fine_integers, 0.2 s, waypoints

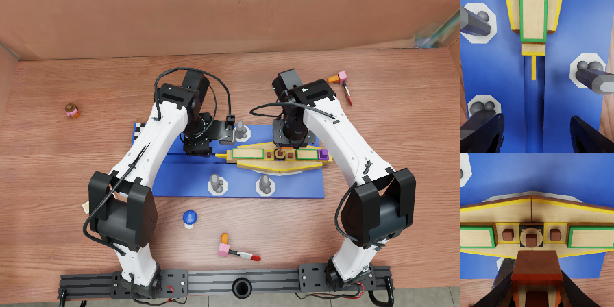R 345 -134 148, 2 -1 -100, -4 -100 1, 31. L 351 85 142, -2 -23 -97, -100 6 1, 57. Camera 32 32 909, 36 -1 -93, -4 -100 0
34534,-13389,14788,31307,-681,247,3102,35085,8530,14159,20320,-21474,2324,5669

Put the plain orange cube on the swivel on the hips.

34562,-13087,13189,31227,-776,-146,1724,35086,8532,14159,20334,-21480,2327,5716
